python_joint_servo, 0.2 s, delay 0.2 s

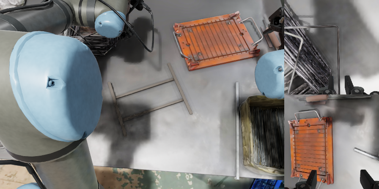R joints -77 -75 -121 -51 88 86, 480 -320 265, 38 3 -93, -89 -27 -37, 70. L joints -92 -114 -100 -50 99 34, 624 162 92, 13 13 -98, -58 -80 -18, 20. Camera 64 -12 775, 41 8 -91, 9 -99 -4
right.servo_j([-1.349, -1.304, -2.119, -0.887, 1.539, 1.498])
right.gripper.move(0.070)
left.servo_j([-1.602, -1.987, -1.742, -0.873, 1.724, 0.597])
left.gripper.move(0.020)

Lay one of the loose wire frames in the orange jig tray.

left.servo_j([-1.606, -2.012, -1.731, -0.860, 1.724, 0.593])
